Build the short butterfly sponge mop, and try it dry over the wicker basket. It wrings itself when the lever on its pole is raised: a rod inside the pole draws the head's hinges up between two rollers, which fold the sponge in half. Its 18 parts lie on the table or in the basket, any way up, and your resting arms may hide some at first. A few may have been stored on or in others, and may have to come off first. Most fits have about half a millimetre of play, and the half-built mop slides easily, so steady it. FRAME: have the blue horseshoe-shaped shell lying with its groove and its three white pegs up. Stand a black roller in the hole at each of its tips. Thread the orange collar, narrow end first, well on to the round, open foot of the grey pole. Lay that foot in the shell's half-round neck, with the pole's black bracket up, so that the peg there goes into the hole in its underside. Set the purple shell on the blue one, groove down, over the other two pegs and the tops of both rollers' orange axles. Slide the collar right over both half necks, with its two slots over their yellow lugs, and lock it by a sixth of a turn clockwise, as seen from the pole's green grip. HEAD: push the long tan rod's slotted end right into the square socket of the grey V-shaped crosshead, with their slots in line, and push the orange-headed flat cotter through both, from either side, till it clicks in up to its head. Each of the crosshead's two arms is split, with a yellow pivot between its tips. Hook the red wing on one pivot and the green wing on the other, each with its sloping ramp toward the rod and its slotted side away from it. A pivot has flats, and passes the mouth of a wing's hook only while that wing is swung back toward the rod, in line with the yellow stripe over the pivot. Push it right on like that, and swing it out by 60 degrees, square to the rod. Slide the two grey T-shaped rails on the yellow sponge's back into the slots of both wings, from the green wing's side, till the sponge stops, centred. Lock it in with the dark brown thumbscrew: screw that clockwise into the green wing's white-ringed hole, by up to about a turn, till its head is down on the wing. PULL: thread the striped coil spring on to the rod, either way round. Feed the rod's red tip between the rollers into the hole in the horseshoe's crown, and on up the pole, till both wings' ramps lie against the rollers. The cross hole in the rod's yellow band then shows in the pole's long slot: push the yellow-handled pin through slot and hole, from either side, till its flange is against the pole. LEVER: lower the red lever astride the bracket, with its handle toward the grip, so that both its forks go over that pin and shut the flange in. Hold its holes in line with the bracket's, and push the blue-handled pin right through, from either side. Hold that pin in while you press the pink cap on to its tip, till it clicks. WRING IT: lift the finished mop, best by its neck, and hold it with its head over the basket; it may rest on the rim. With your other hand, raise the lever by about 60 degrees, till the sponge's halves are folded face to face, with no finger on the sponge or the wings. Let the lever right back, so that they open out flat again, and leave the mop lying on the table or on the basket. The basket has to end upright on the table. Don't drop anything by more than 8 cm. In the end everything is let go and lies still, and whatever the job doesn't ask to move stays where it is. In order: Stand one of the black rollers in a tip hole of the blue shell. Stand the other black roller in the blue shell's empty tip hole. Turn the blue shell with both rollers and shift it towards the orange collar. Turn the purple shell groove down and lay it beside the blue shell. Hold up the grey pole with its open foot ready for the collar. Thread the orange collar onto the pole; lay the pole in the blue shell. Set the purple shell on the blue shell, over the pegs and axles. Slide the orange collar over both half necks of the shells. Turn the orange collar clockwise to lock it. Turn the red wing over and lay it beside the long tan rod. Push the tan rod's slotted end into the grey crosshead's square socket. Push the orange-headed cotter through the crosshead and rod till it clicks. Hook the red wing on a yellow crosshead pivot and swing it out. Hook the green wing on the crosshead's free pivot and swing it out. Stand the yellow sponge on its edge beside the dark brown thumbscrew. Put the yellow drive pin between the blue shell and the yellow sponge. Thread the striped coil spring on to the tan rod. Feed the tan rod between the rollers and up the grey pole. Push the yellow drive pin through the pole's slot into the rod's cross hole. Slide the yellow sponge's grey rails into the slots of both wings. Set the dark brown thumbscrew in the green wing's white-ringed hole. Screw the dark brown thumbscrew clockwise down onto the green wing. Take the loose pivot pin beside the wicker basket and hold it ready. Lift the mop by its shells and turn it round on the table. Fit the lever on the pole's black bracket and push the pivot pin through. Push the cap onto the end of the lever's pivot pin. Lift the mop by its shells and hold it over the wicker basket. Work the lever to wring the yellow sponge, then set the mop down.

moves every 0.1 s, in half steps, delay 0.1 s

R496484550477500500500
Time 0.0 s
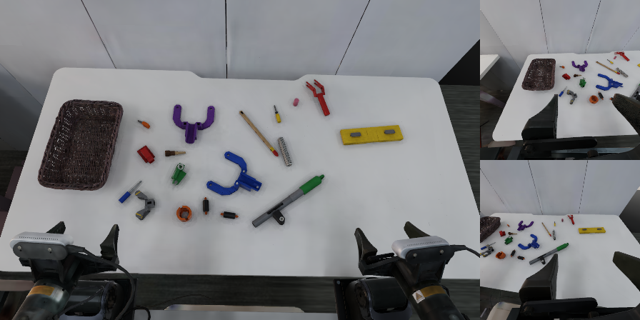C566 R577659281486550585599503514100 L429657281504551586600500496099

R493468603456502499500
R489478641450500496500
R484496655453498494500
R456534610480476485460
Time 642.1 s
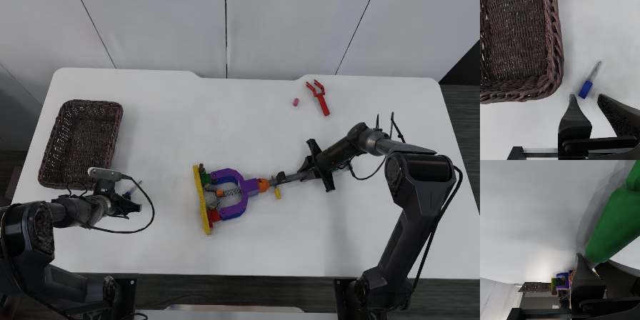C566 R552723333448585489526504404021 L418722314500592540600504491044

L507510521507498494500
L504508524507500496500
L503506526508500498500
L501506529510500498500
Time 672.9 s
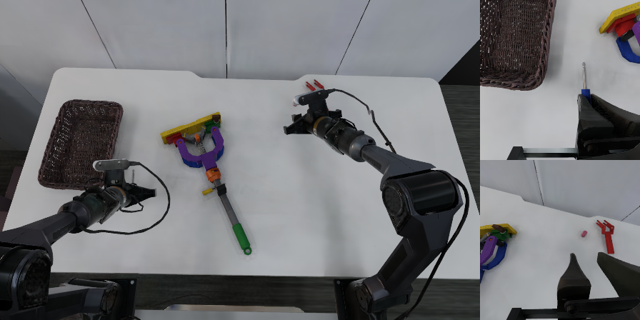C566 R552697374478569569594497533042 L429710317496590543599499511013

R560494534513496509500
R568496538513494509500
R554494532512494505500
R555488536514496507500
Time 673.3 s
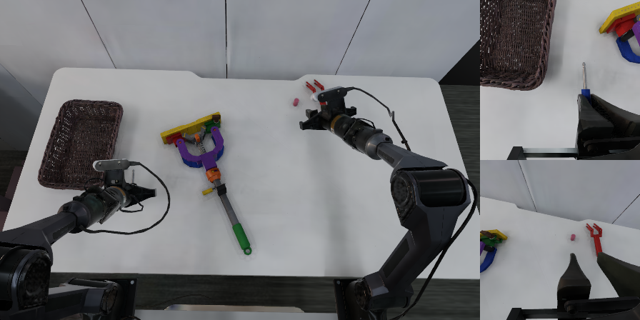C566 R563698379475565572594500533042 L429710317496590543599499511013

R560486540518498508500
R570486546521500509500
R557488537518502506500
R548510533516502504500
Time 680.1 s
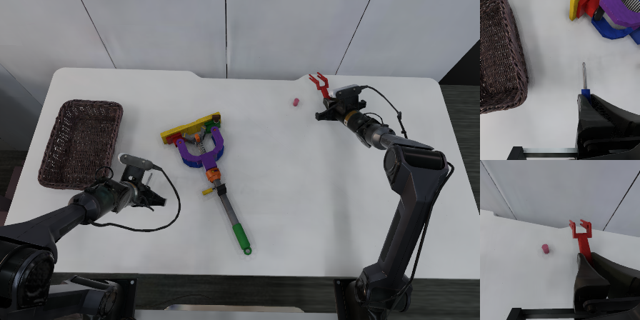C566 R578711399471551581594501533015 L438709315500595530596509472013

R452402428489508499490 L575506472461576477490
R448414418487508499490 L577504472462572464490
R445432407485508500490 L578502474469566450490
R442442401484510500490 L578500474474562439490
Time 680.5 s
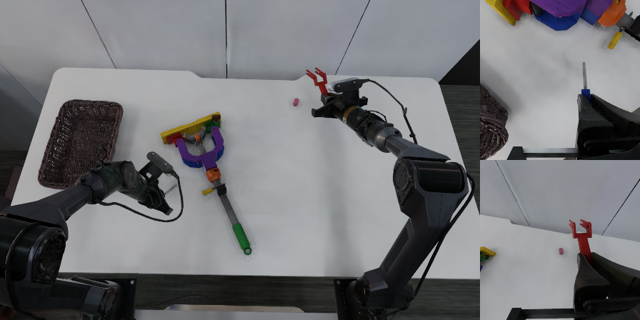C566 R569694388473555579595503530015 L450710310520598506575489435013

R440460396481508499490 L578498476484554430490
R437472392480510501490 L577494478490548422490
R439486390477508500490 L555492488496530443490
R439494390477508500490 L532490496498514468490
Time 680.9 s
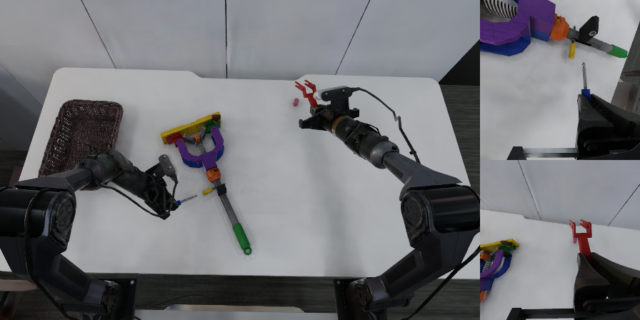C566 R557687371475562574596505528015 L460710306551585487544461419013

R439500390477504498490 L515492500498504486490
R438500388477504498490 L509496502498500492490
R438500388479500497490 L508496500497500495490
R440502387478500495490 L508496500497500495490
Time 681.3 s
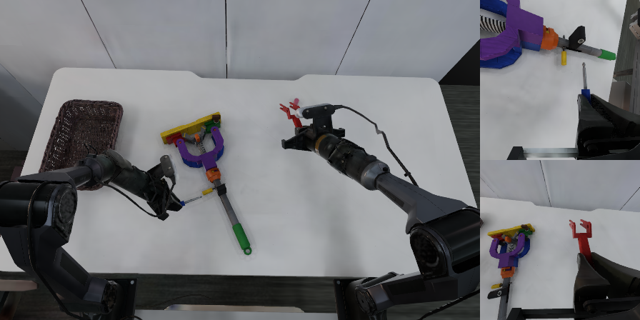C566 R545687352475571566596507528015 L462710306557581485537458417013

R440502387480498495490 L506496500
R440502387480496493490 L504498499
R440502387482494492490
R442500387481492490490
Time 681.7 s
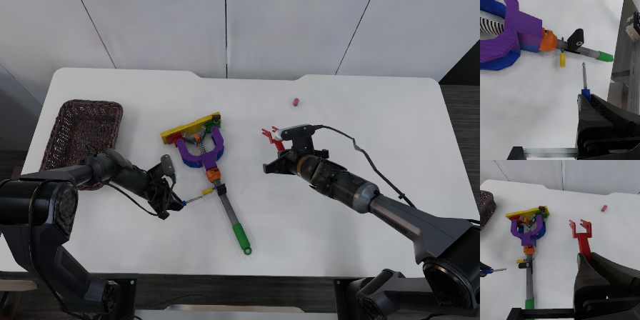C566 R532687334474578557595508531015 L463709306559579484537456418013

R442502387481492488490
R444504386482492486490
R441502391484492486490
R440498394486490485490
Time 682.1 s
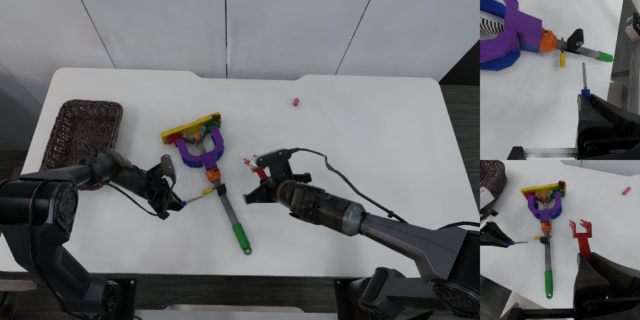C566 R520688314475585546592506539015 L463709306559579484537456418013

R438498394488492485490
R440498394490494484490
R457528422493496487490
R474560449496498491490
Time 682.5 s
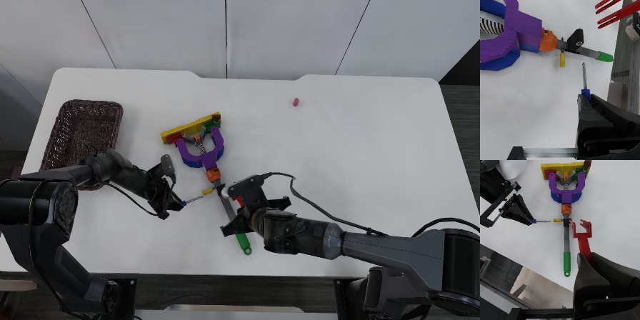C566 R508688296477589538589503546015 L463709306559579484537456418013

R490568486499498494490
R497562511501496496490
R500534515504494499490
R503514514
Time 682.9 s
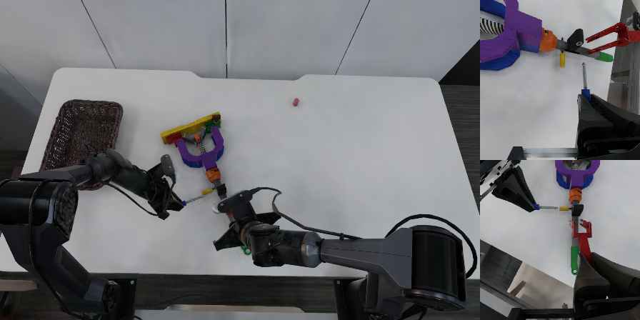C566 R505697292479591536588502547015 L463709306559579484537456418013

R504504509
R506502509
R508502506
R508502506
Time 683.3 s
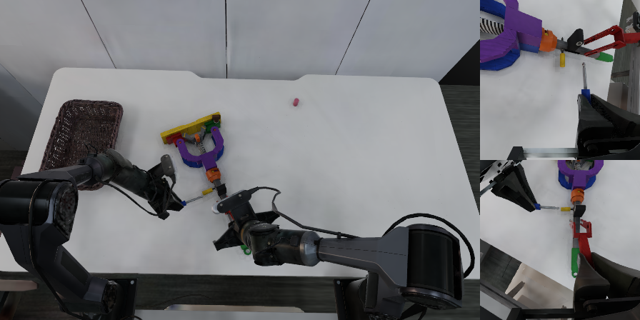C566 R505698293478591536587502549015 L463709306559579484537456418013

R506502507
R505500505
R505500503
hold
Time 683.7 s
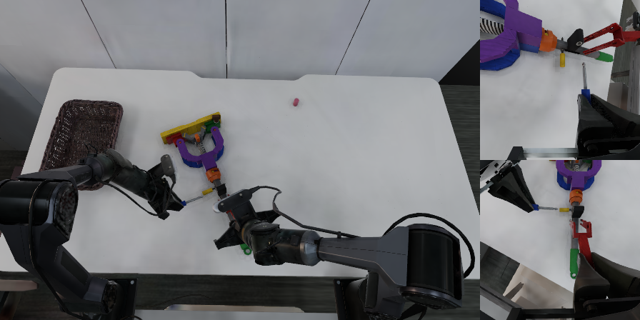C566 R505699294478590537587501549015 L463709306559579484537456418013

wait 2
R503500505500498498490
R505502511499494496490
R505502513500492498490
R503502512498490499490
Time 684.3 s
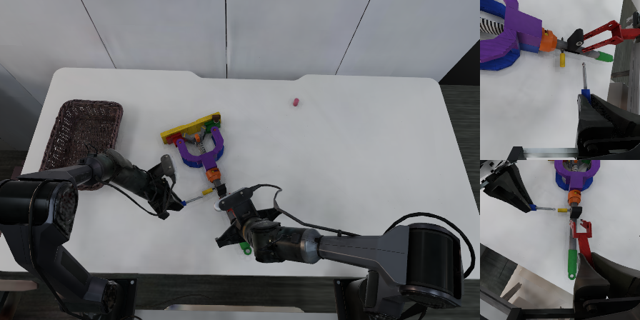C566 R506699295479591537587499550015 L463709306559579484537456418013

R501502510496488499490
R498502509496488501490
R495500503497492503490
R492498500499494502490
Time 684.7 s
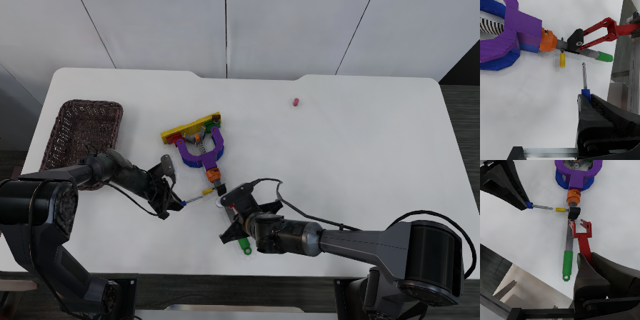C566 R508700298479591535584498555015 L463709306559579484537456418013

R493498496
R493498496
R493498496
R493498496
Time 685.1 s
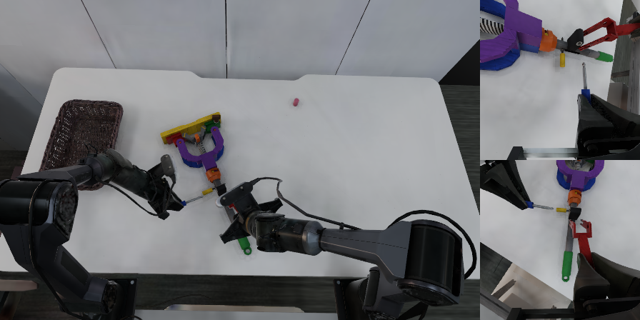C566 R508700298479591535583498556015 L463709306559579484537456418013

R493498498
R495498497
R496498499
hold
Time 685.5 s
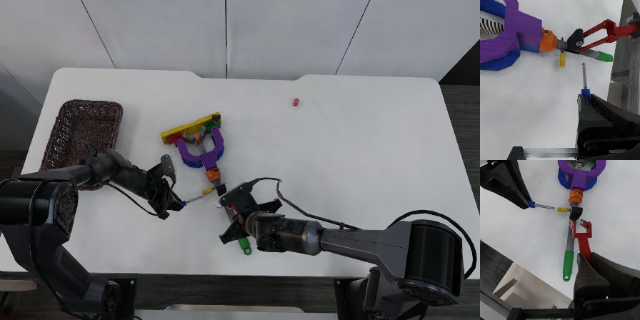C566 R507700298478592534583499556015 L463709306559579484537456418013

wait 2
R497500503
R493502506
R491502504
R490502502
R490502501500504500490
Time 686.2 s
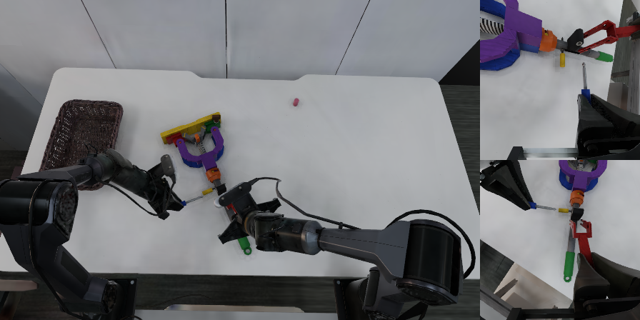C566 R506700298478591534583499556015 L463709306559579484537456418013

R489502499500508500490
R489502499500512500490
R489500497500514500490
R489500499501514498490
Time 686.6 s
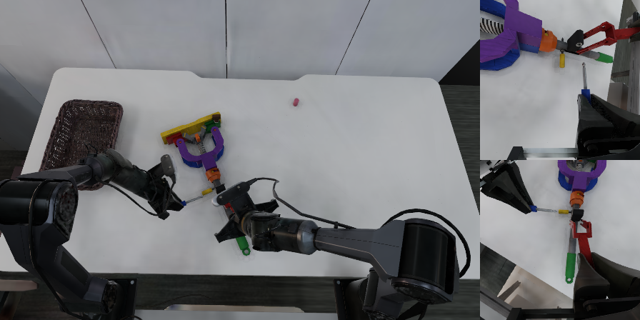C566 R505700298478591534585501552015 L463709306559579484537456418013

R489500499501514498490
R490502502503512497490
R491502506503508497490
R490502511503506497490
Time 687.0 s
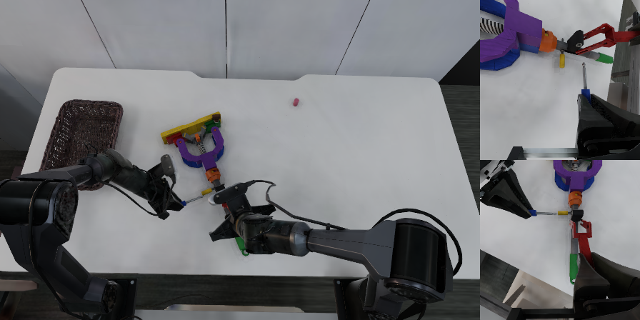C566 R503700297481591535589501545016 L463709306559579484537456418013

R491502515503506497490
R495502512
R498500509
R502500508
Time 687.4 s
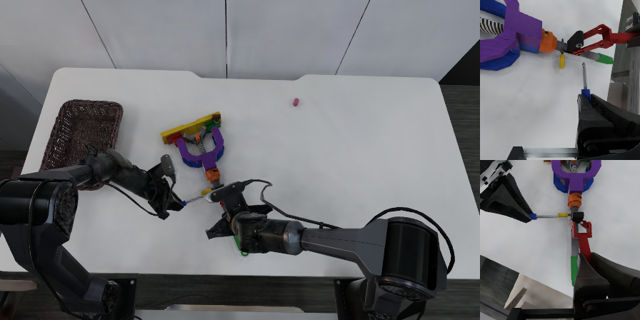C566 R501701298482591536591501542016 L463709306559579484537456418013

R501500506
R502500508
R502500508
R503498505
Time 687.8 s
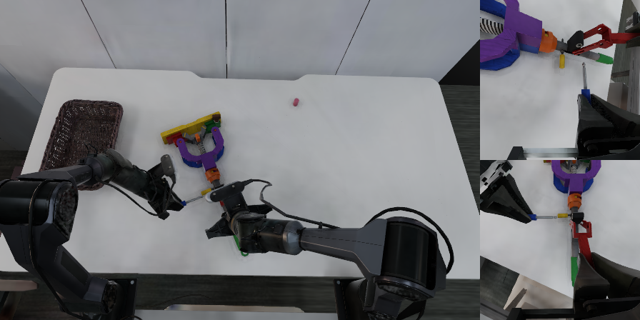C566 R501701299482591537590501543016 L463709306559579484537456418013

hold
hold
hold
hold
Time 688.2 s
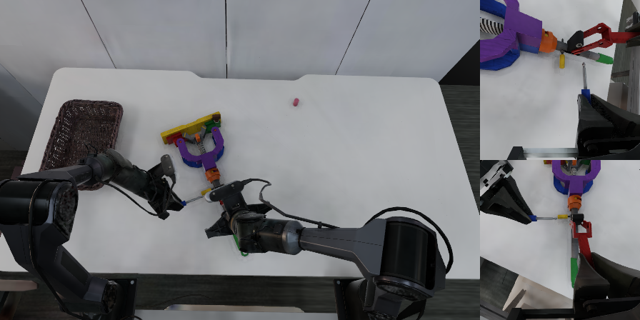C566 R501700299482591537590500543016 L463709306559579484537456418013

hold
R497502505
R494504510
R491506513500502498490
R489506515
R490506511500502500490
R492506510
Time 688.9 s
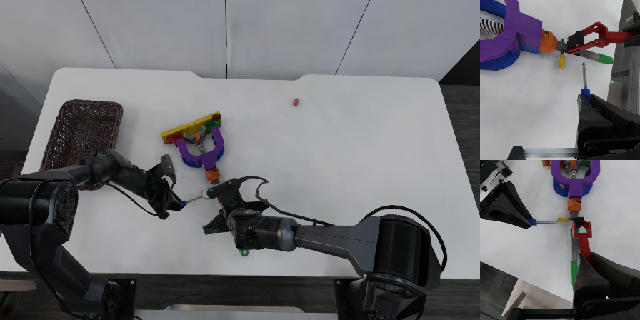C566 R499701301483591538591500541016 L463709306559579484537456418013

R492506510498502499490
R492506508
R495504503
R498504499
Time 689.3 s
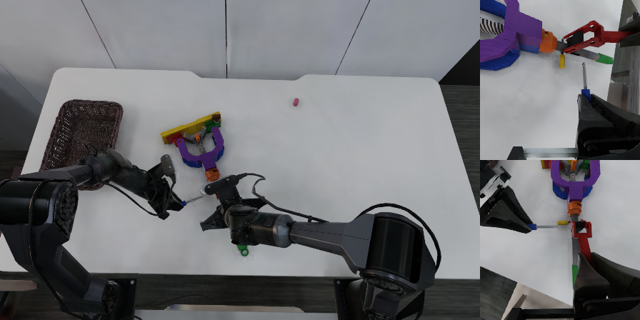C566 R498701303484591538591499541016 L463709306559579484537456418013

R499504496
R499504496
R499504496
R499504496
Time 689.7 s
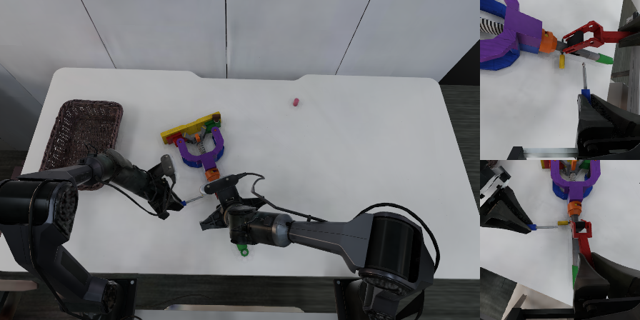C566 R498701303484591538591499541016 L463709306559579484537456418013

hold
hold
hold
hold
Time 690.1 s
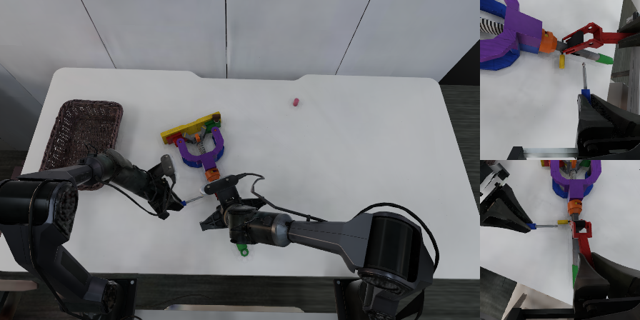C566 R498702303484591537591499540016 L463709306559579484537456418013

R500504502
R499506502
R497508505
R497510505502502500490
R496510507
R496514507
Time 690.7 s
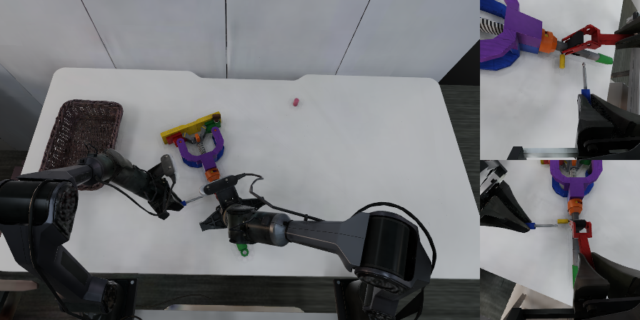C566 R498703303485592537592499540016 L463709306559579484537456418013

R496516507
R498518509
R498520509
R498518507
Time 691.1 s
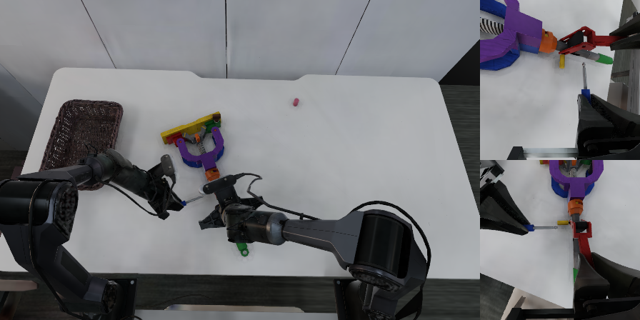C566 R497705305485591538592498540016 L463709306559579484537456418013

R499512504
R499508502
R500506502
R500504502
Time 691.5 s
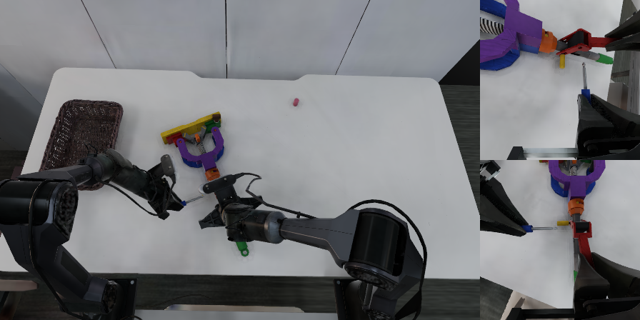C566 R497706305485591538592498540016 L463709306559579484537456418013

hold
hold
hold
hold
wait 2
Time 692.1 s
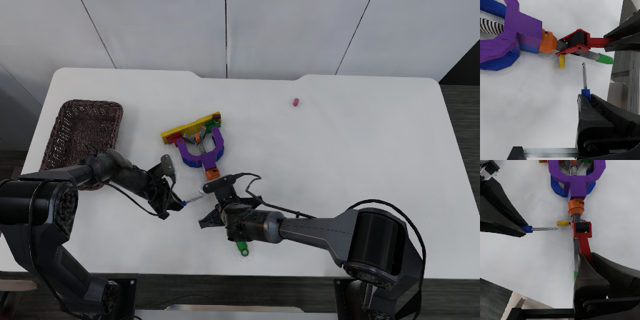C566 R497707305485591538592498540016 L463709306559579484537456418013

hold
hold
R500502500 L510504506500500498490
L518508512501500496490
L518508512
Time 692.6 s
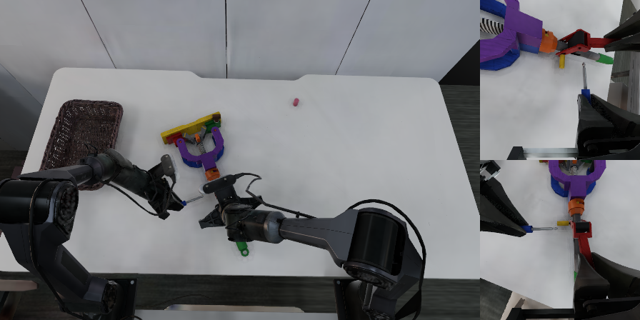C566 R497707306485591538592498540016 L464710306559579484537456418013

L519506512
L518506512
L518506514504500499490
L514506513
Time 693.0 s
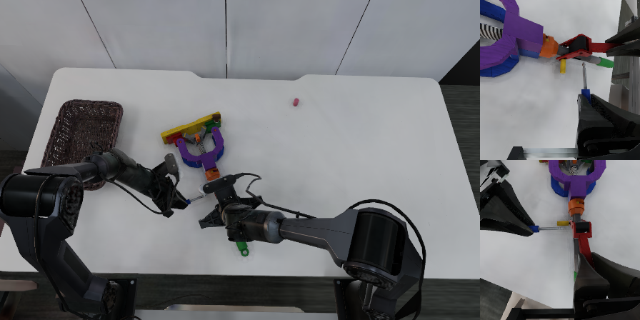C566 R497707306485591538592498540016 L466711307561578484536455418013

L515504511
L515502511
L513502509
L508502508
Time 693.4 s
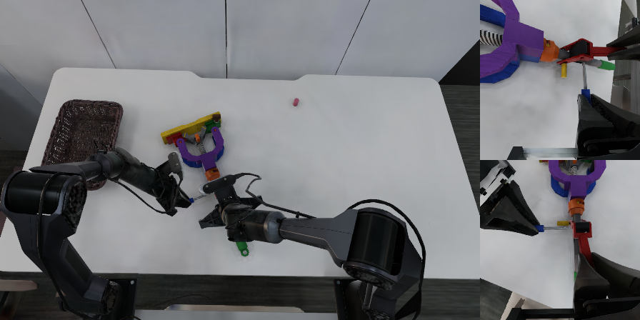C566 R497707306485591538592498540016 L468711309561577484535455418013

L505502505
L503500505
L503500505
L503500503
hold
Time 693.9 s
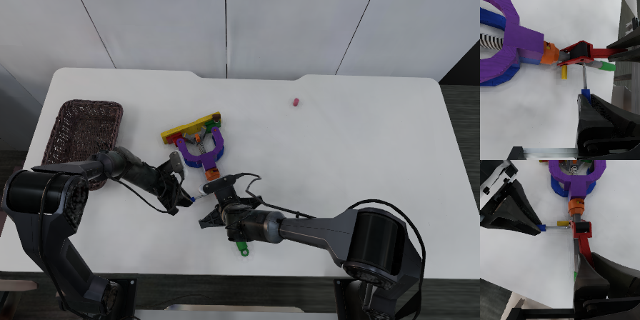C566 R497707306485591538592498540016 L469711309561577484535456417013

hold
hold
hold
L502500501
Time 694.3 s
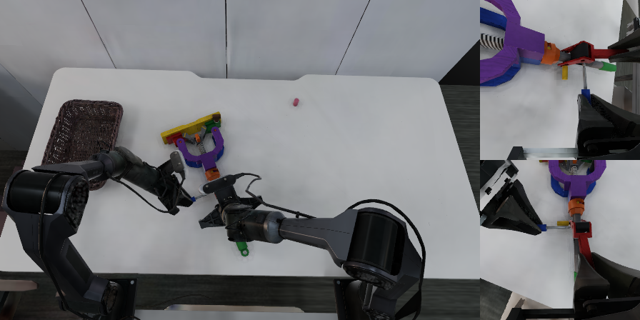C566 R497707306485591538592498540016 L469711309561578485535456418013

L507500502
L509500504
L510500506
L510502506
L509502504
